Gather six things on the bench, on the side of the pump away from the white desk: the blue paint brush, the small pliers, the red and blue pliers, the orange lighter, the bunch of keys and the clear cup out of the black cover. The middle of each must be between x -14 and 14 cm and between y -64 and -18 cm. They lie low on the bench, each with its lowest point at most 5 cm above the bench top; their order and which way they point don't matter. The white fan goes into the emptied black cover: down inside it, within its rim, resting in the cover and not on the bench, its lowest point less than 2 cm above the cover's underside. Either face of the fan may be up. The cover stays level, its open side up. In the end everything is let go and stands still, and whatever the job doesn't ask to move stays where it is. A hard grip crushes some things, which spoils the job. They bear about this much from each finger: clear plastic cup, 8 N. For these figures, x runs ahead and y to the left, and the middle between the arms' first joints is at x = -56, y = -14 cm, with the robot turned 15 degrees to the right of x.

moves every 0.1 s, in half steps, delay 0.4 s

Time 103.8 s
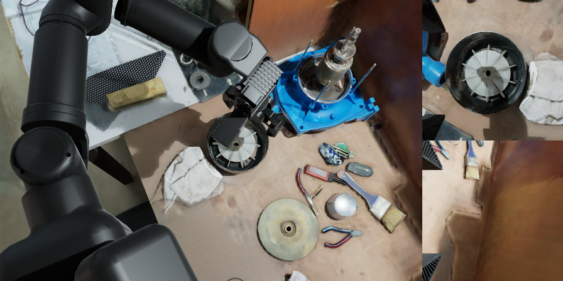C576 R609725204561558553565501424108e499714149 L525740325502600503421500562108e448654353

hold
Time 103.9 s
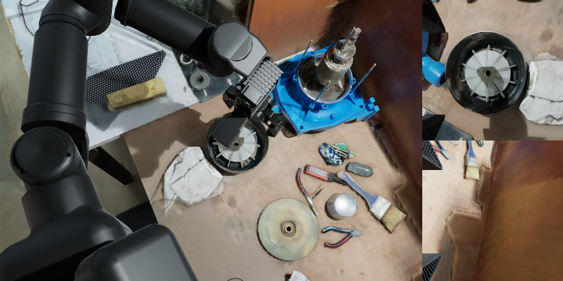C576 R609725204561558553565501424108e499714149 L525740325502600503421500562108e448654353

done
